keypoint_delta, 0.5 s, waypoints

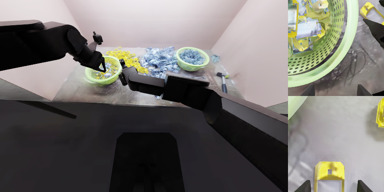R -109 426 369, -23 83 50, 89 -3 45, 44. L -219 286 317, 10 97 23, 92 0 -38, 41. Base. Camera 441, 0 87 49, 100 0 0

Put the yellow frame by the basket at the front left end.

R497502497525499512470502484 L500500500504500498496500502 B500500500
